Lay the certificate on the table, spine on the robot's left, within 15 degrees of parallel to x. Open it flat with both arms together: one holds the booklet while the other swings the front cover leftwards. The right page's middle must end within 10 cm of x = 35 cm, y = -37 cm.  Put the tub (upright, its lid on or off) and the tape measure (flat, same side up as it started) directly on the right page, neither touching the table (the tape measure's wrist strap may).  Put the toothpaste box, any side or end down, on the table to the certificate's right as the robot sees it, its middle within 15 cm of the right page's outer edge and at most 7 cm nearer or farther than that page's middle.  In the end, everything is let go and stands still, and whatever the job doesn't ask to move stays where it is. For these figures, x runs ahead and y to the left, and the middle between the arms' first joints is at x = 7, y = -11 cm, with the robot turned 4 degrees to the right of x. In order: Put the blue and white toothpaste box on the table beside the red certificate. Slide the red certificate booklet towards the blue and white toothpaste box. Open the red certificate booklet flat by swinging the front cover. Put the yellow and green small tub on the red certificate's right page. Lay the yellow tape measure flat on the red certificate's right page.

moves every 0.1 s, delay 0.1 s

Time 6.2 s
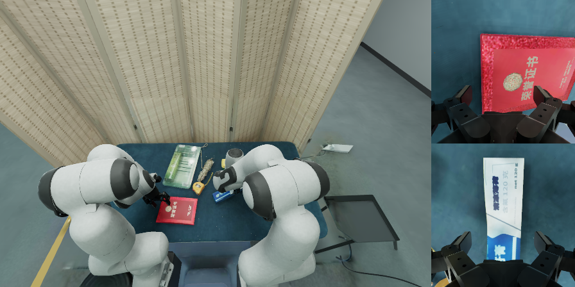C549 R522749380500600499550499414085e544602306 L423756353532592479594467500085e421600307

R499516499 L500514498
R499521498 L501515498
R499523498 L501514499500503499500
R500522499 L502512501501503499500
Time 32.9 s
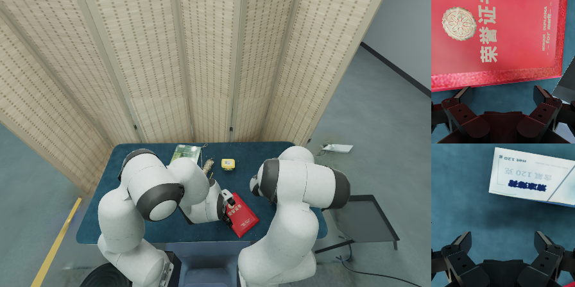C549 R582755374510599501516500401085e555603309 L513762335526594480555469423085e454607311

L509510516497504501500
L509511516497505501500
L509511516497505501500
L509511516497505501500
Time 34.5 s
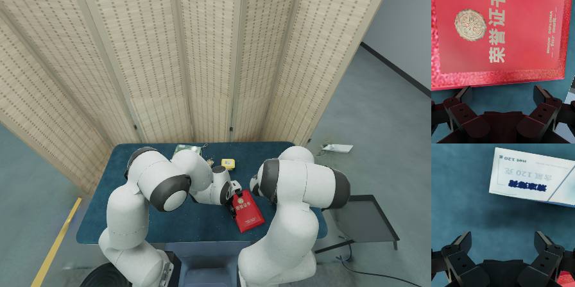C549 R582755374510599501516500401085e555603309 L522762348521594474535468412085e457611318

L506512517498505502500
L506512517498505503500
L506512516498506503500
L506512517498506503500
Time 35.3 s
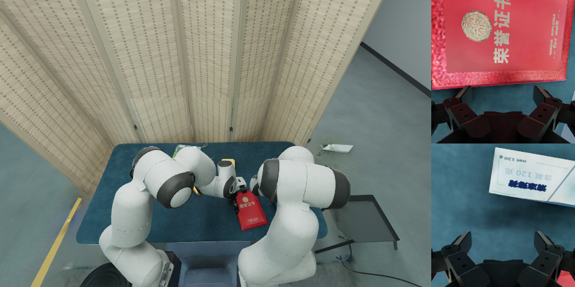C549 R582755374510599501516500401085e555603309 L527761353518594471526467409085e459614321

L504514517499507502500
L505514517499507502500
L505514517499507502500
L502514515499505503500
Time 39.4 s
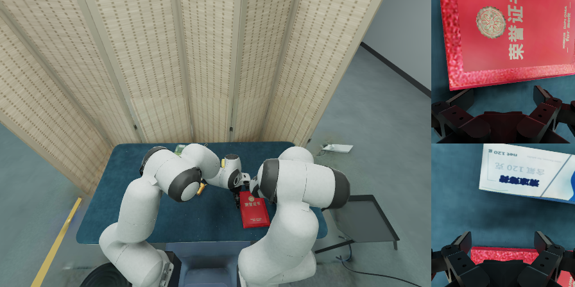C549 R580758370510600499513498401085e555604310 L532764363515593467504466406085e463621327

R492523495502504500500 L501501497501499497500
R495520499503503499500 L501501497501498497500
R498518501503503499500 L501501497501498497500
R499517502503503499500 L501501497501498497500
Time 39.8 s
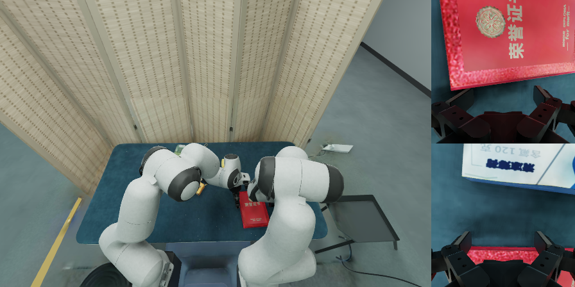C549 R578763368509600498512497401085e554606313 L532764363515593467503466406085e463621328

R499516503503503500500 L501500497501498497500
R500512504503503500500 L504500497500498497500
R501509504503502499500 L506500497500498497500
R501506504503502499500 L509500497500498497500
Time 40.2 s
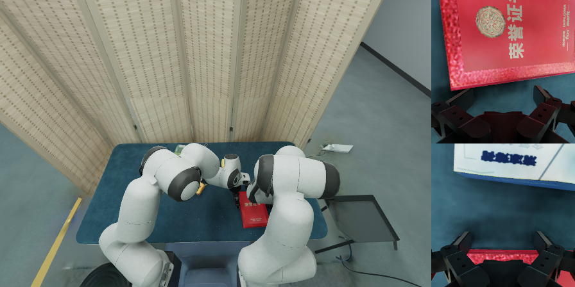C549 R578766368509600498511497401085e554607316 L532764363515593467503466406085e463621328

R501506504502502499500 L511500498500498497500
R498506504502502499500 L514500498500498497500
R495506503502502499500 L515501498500498497500
R492506503502502499500 L516501498500498497500
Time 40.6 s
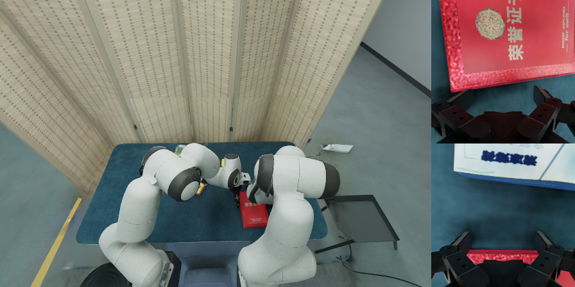C549 R578766368509600499511498401085e554607316 L533764363515593467503467406085e463622328

R489506503502502499500 L517501498500498498500
R486506503502502499500 L515501498500498498500
R484506502 L514501498500498498500
R484506502 L514500498500498498500
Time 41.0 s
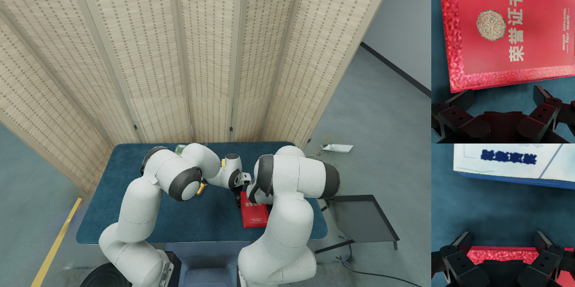C549 R578766368509600499510498400085e554607316 L533765363515593467503466406085e463622328

R485506502 L513500497501498498500
R484503502 L513499497501498498500
R484499502 L513499497501498498500
R483496502 L513499497501498498500
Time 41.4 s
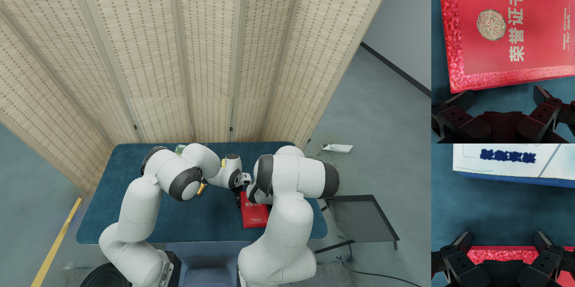C549 R577765368509600499509498400085e554607316 L533765363515593467503466406085e463622328

R482492501 L513499497501498498500
R480488501502500504500 L513499498501498498500
R478485500501499508500 L514499498501498498500
R477482499501499513500 L514498497501498498500
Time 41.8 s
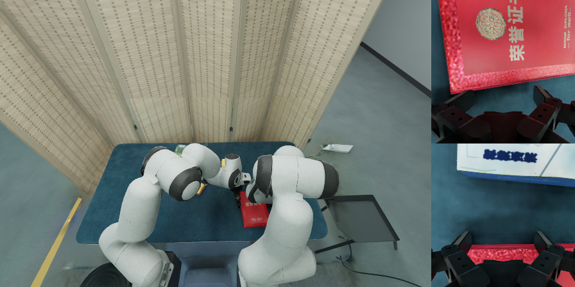C549 R577765369509600499508498400085e554607315 L533765363515593467503466406085e463622328

R478480498500499516500 L515497496501498498500
R478479499500498518500 L516497496501498497500
R477480499500498519500 L516496496501498497500
R477483499499497519500 L517496496501498497500
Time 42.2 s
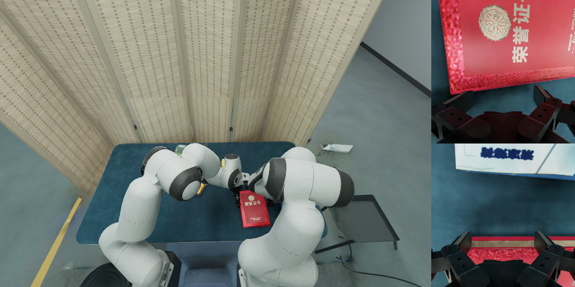C549 R575760368493600499507499400085e559604310 L533765363515593467503466406085e463623329

R477486499499497519500 L517496496501498497500
R478488499498497519500 L514496496501498497500
R478489499498498520500 L512496496501498497500
R478490498498498520500 L510496496501498497500
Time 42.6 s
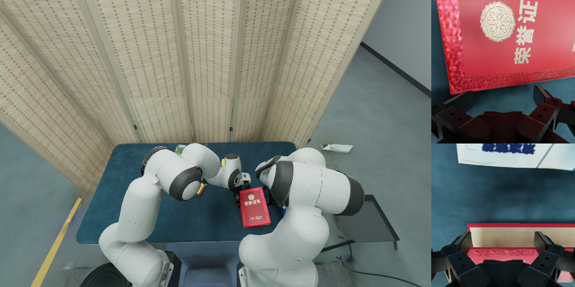C549 R573755368475597498508500400085e562602305 L533765363515593467503466406085e463623329

R478491498498498520500 L508497495501498497500
R479491496498498519500 L506497495501498497500
R483492496498499518500 L503497495501498497500
R486490491499500518500 L503497495501498497500
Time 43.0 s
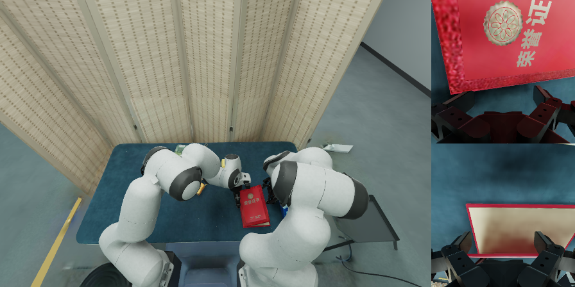C549 R567750367454588495510500400085e564602304 L533765363515593467503466406085e463623329

R486488487499500518500 L503497495501498497500
R489490477499501515500 L503485495501494498500
R492491470499501512500 L503474495501490499500
R494492463499501509500 L503461496501484501481
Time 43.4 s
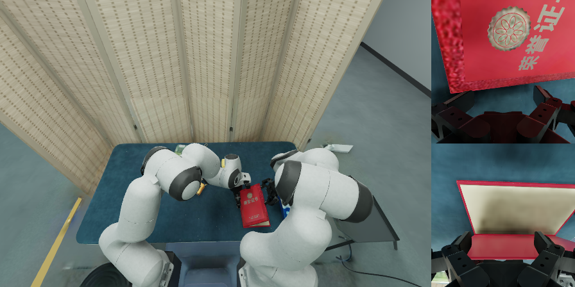C549 R563747364440580494511500401085e565602303 L533765363516593467505466406085e463622328

R494492457499501507500 L502452497502480503481
R494492456499502506500 L503449496502476505485
R495491457500502505500 L503450495502473506494
R497493468500502503500 L502453494501471507500
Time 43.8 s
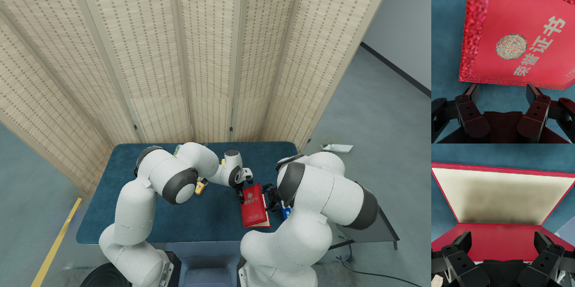C549 R562745354433574492511499401085e566601300 L536754365520594472522468408066e460617323

R498496479 L501456495501471507500
R499498487 L500458496501471507500
R499499491 L499458497501471507500
R500500492 L499460498501471507500
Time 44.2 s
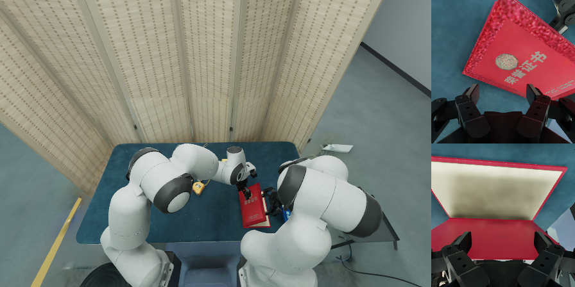C549 R561743349431572493511500401085e565600297 L540743366522595479548471417066e458611316

R500501493 L498461498501471508500
R500501493 L500465498500471508500
R500501493 L501468499500471508500
R500501493 L505473501500471508500
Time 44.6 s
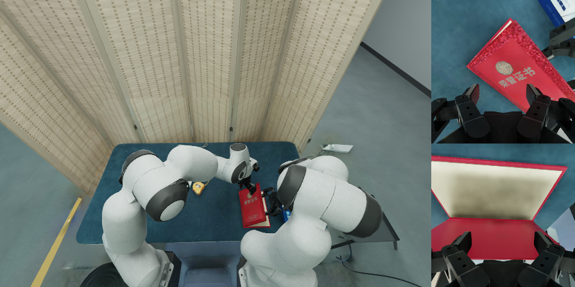C549 R561743349431572493511500401085e564600296 L543732367521597487574476437066e457607310

R500501493 L508477503501471508500
R501501493 L512482505501471508500
R501500495 L515487506500471508500
R500500498 L519493508500471508500
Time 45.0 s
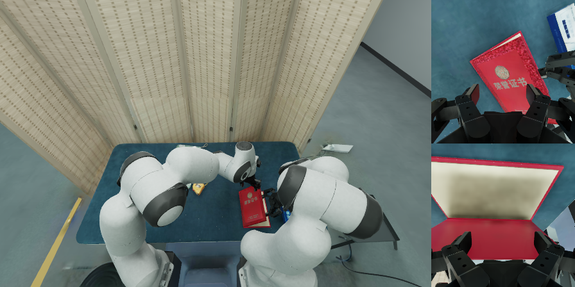C549 R561743348431572493509500400085e564600296 L546727368517598493590481460066e457607307

L522499511500471508500
L523504513501473507500
L522507513501476507500
L519507512500480506500
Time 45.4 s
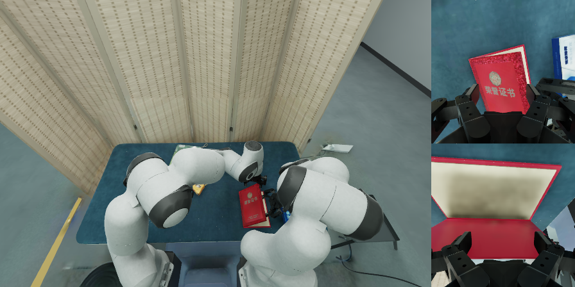C549 R561743347431572493509500400085e564600295 L553727371513599498598487484066e461609308

L513505509500485505500
L511503509500488505500
L509501508501489504500
L509501507501489504500
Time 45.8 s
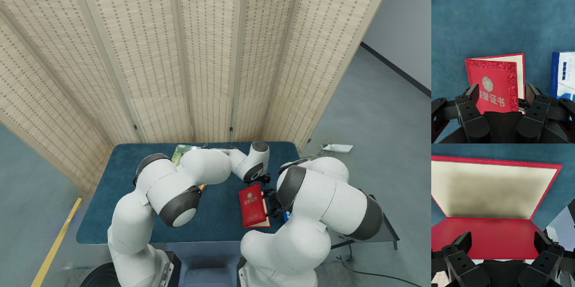C549 R561743347431572493510500400085e564599295 L556728373511599499599489495066e465612309

R501501500 L509501506501489504500
R501501500 L508501506500489504500
R501501500 L507501505500490504500
R501501500 L505500505501492504500
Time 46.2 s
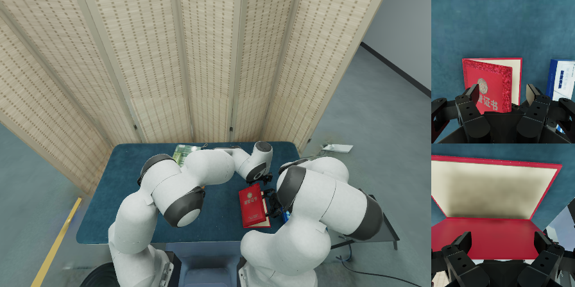C549 R561743347431572493510500400085e564599295 L559729374509600500599491505066e468614310

R501501500 L503499504501495503500
R501501500 L501499503501496503500
R501501501 L500498502500497503500
L499498502500497503500
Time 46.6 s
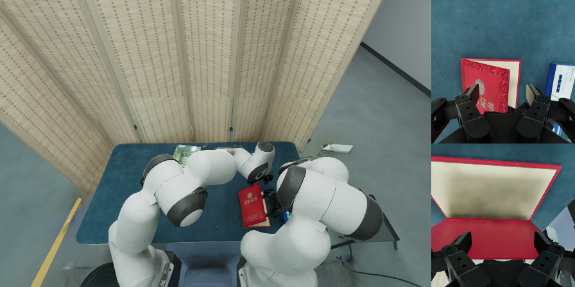C549 R561743347432573493510500400085e564599295 L560729375508600500599492507066e469615310

L499498502501497502500
L499498501501497502500
L499498501501498502500
L499498501501498502500
L499498501501498502500
L499498501501498502500
L499498501501498502500
L499498501501498502500
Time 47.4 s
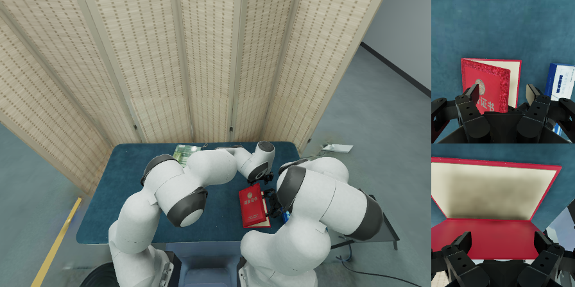C549 R561743347432573493510500400085e564599295 L560729375508600500599492508066e469615310

L499498501
hold
hold
hold
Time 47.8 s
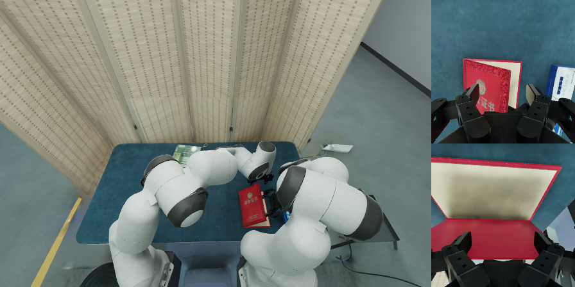C549 R561743347432573493510500400085e564599295 L560729375506600501599494509066e470615310

hold
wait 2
L500511499500501500500
L499521499500503500500
L498531499500505500500
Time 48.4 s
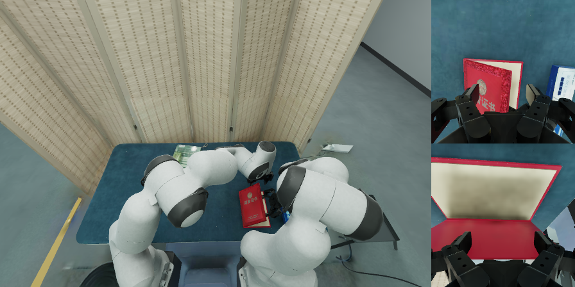C549 R561743347432573493509500400085e564599295 L559730375505600500599495510066e470616311

L499537500500507499500
L496528500500507498492
L493516500501505497492
L490503500501504496486
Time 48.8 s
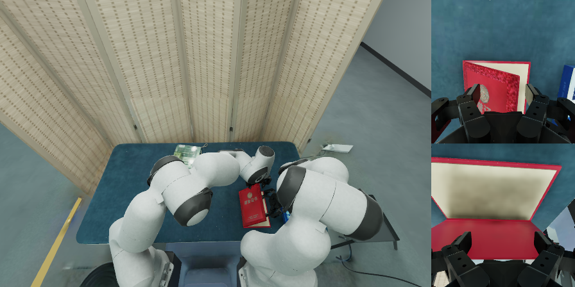C549 R561743347432573493509500400085e564599295 L558739375503600500600497506060e473618312

L487494500501503496492
L483488500500503496487
L480482498500502496493
R504511502500501496500 L479481497500502497489
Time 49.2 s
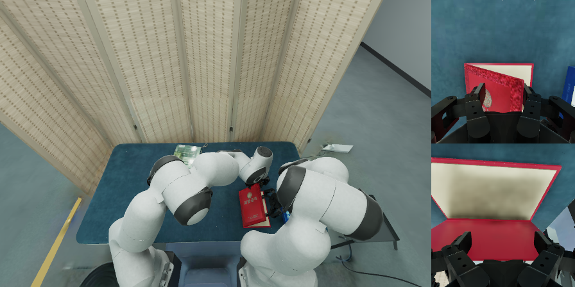C549 R561743348432573493509500400085e564600296 L556739376503600500600497505044e472617312

R507522505500503493500 L478482495500502497494
R509535507500505489500 L478485494500502497494
R509544507499505486500 L478487494500502498500
R505537503499504489500 L482490494500502498500
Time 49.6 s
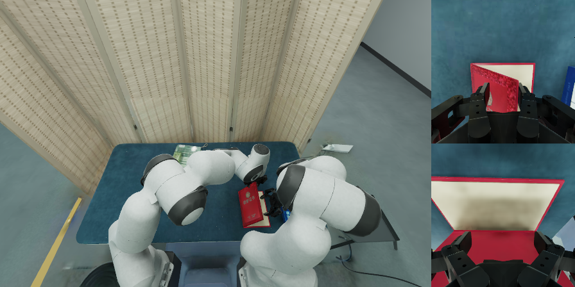C549 R565750351440580498504501400085e565601299 L552735376504600500600496505036e469615311

R502531500499502493500 L482490495500503498500
R501525498499501497500 L481490495500503498500
R501520498 L477489495500503497493
R500517498 L474488495500502497493
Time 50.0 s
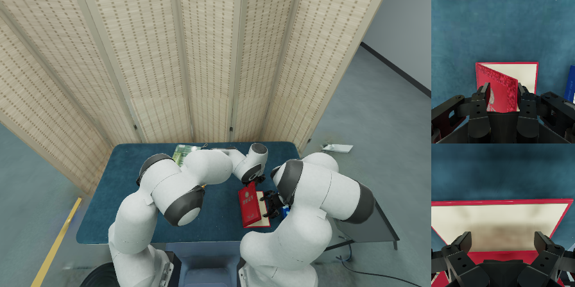C549 R566758351445584498501498400085e567603304 L549734376504600500600496505033e466612310

R500515500 L469487495500502495492
R500513501 L466487494500502494500
R500513501502498500500 L459488491500502488500
R500513501502498500500 L453490486500502483500
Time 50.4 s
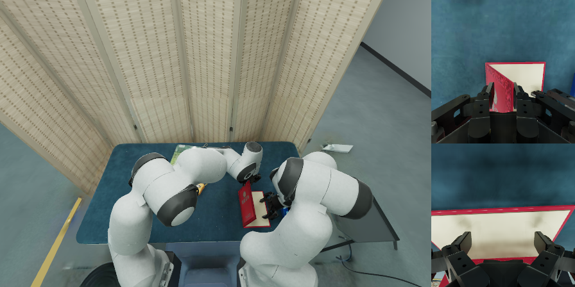C549 R566761351445584498500498400085e568605307 L542731376506600500600494505025e461609308

R499510501502497500500 L460492486500502485500
R499508500502497501500 L455498483501501484505
R500505501502497501500 L455502482502501482505
R500504501 L458504483502501483500
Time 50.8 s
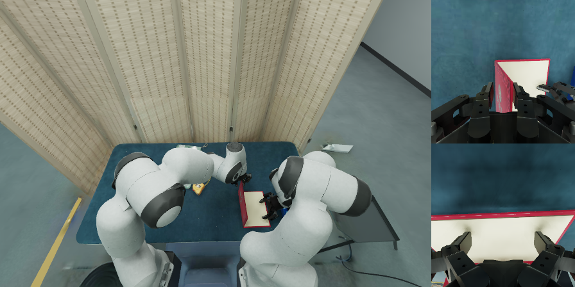C549 R566762351446584498501498400085e569605309 L533732374522598498598478505030e453604305

R500504500 L455508484503501482507
R500504500 L465504488504501486507
R500504500 L465506489505501485505
R500504500 L471504491505501488500
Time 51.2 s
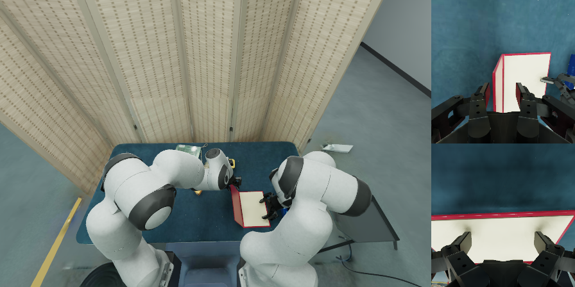C549 R566762351446584498501498400085e569605309 L525735370536593497593465506037e449602304

R500504500 L475502493505501491500
R500504500 L473508493505501490507
R500504500 L477506494505501491507
R500503500 L471515492504500488500
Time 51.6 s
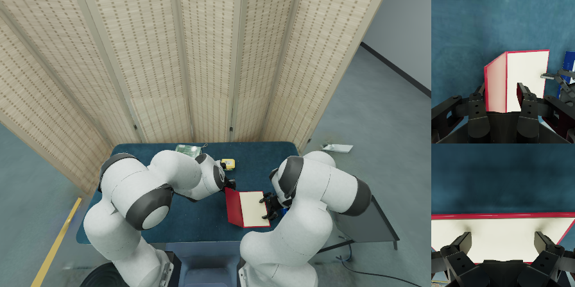C549 R566763351445584498502499400085e569606309 L519738368548588499588452505044e447602304

R500503500 L472515492503500489500
R500503500 L471524490503501486500
R500503500 L472532489502501484500
R500503500 L478526491502501488500
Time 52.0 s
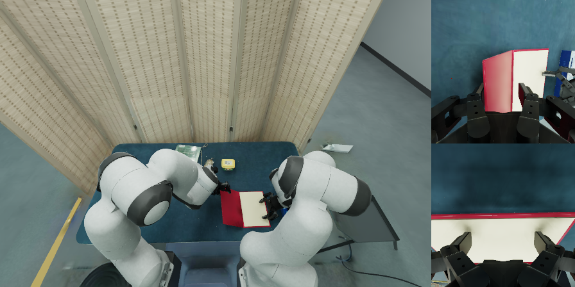C549 R566763351445584498503499400085e569606309 L514743366558582501581442504044e447602306

R500503500 L481527494502501490508
R500503500 L485525496502501491508
R500503500 L488525496502500492507
R500503500 L487526496502500493500
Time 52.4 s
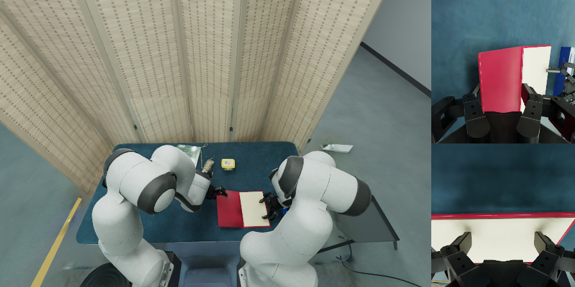C549 R566763351445584498503499400085e569606309 L509751364566575500575434504053e448605313

R501491500 L486519497502500495500
R503479500 L484511499503500497500
R503465502 L483504501503499498500
R503451503 L484499501503499499500
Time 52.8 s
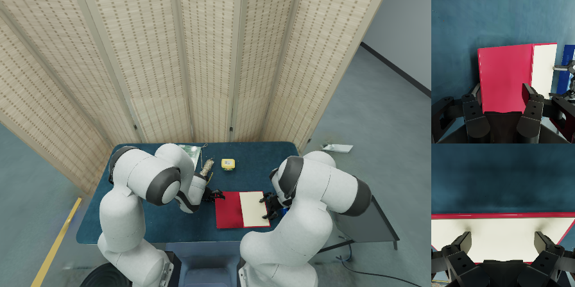C549 R566762352445584498503500400085e569605308 L506757363569572500572431503054e449608318

R503441503 L484498499
R503450499 L486498497
R495461507498501496500 L485497496
R487472515497502493500 L484497495
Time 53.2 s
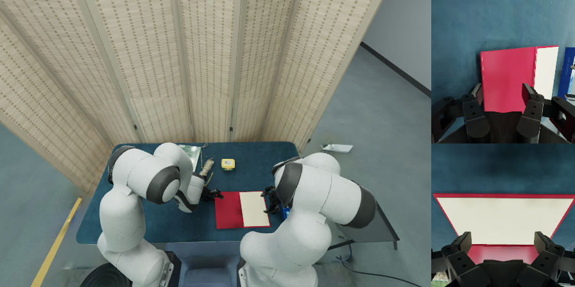C549 R567749357446584501503503400085e563601300 L504758365569572501572431503054e448608318

R478479522496501491500 L483497495
R480485518496500492500 L484496495
R481488523497500491500 L486489495502502501500
R483490526497501490500 L488482495503504503500
